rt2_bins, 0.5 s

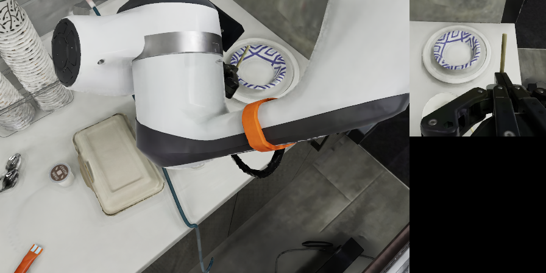R 524 118 269, 3 -72 -69, -100 -4 0, 3. Camera 238 399 777, 37 -28 -89, -62 -78 -1

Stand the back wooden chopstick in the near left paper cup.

0 128 152 87 93 127 128 254
